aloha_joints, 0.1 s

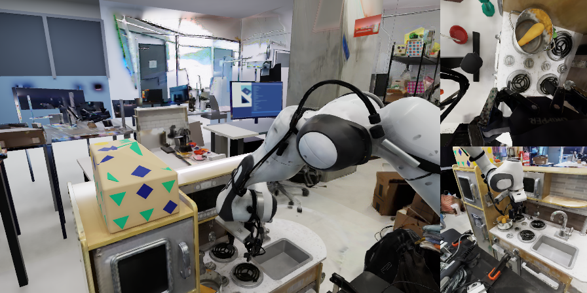R joints 26 46 -20 -108 42 155 53, 641 59 214, 13 8 -99, 97 21 14, 88. Camera -21 553 864, 82 -51 -27, -53 -85 0
[0.459, 0.811, -0.358, -1.882, 0.734, 2.710, 0.918, 1.00]

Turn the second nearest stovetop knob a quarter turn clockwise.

[0.473, 0.749, -0.358, -1.963, 0.734, 2.728, 0.891, 1.00]
